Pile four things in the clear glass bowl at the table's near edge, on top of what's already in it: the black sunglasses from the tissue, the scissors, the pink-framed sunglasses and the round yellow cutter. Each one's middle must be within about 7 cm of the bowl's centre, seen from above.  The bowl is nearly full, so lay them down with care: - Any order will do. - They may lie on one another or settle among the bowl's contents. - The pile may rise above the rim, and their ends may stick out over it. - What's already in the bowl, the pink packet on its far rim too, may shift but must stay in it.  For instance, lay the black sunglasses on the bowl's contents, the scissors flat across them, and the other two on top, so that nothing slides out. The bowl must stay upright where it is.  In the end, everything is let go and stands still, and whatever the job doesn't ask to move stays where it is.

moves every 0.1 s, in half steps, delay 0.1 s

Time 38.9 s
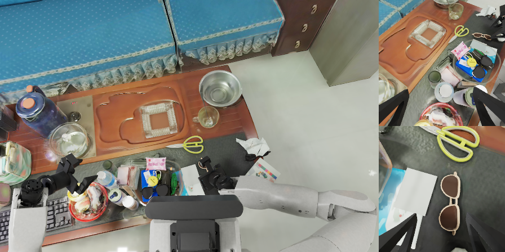C566 R512809333469583547583500555070e630738278 L399747321551567554573500432090e373742187

R516512504500506500500
R513510502e502510483
R507506500e500510484
R504508495
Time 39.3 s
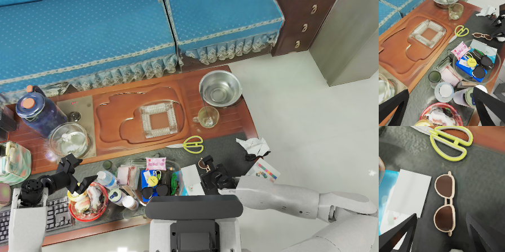C566 R514810334470582548585501552070e630739276 L399747321551567554573500432090e373742187

R503508494
R502504496
R503504498
R503504498
R502504499
R502504499
R502504499
R501504497
R501502497
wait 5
R499510503
R497518506
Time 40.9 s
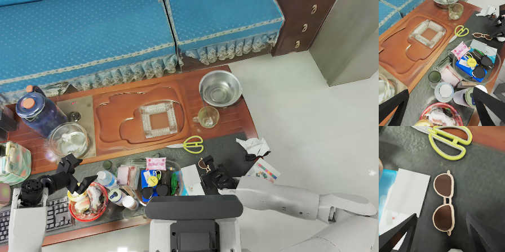C566 R514810334470582548585501552070e630740275 L399747321551567554573500432089e373742187

R495536512500502500500
R490546515
R487542510
R491534508e482526492
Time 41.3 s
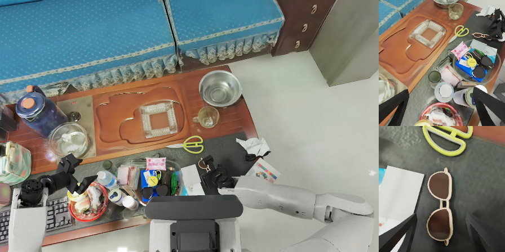C566 R515818337471583548586500551070e628742275 L399747321551567554573500432089e373742187

R496524505e489520488
R500524500
R500516496499500498495
R499506503500502500495
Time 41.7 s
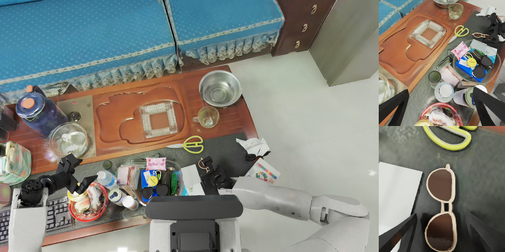C566 R514823337471583548586500551069e626745274 L399747321551567554573500432089e373742187

R498502504501502502491
R498504501500500500491
R498502501500500500491
R498498504500500500491
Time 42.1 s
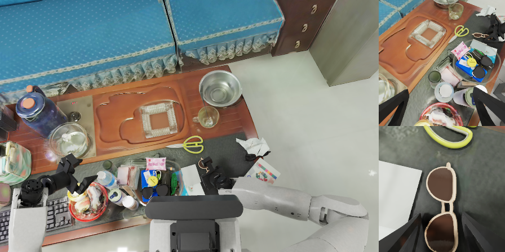C566 R514823337471583548586500551056e626745274 L399747321551567554573500432089e373742187

R499498503500500500491
R500498504501500502491
R499498503500500500491
R500498504502500499491e498506492
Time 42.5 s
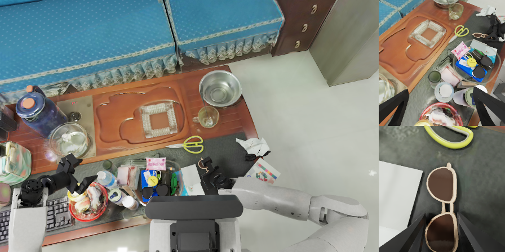C566 R514823337471583548586500551043e626745274 L399747321551567554573500432089e373742187

R499488503502500499491e499504491
R500482500500500500495
R494458497499498503495
R488436500501496502495
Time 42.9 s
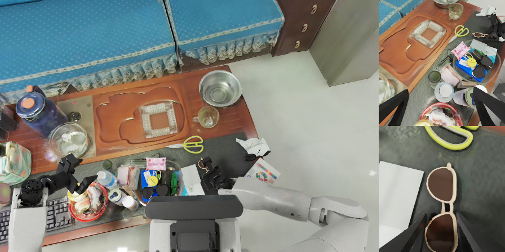C566 R513822336471583548585500552042e626746273 L399747321551567554573500432089e373742187

R477418500503490501506
R463412500503482501500e500494512
R451414496501478502500e492498518
R449424488501478502500
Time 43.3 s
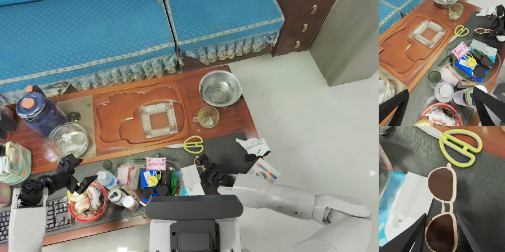C566 R509807336467583546581499559042e627744275 L399747321551567554573500432089e373742187

R459450484498482501500
R468460493499488503500
R485480502
R494492501
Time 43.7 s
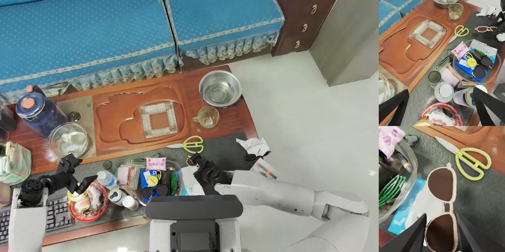C566 R502798333463583541574500567042e625743278 L399747321551567554573500432089e373742187

R498496501
R498496501
R498496501
R498496501
R498496501
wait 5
R492498498500496500500
R485496497500492500500
R466490497503484501500
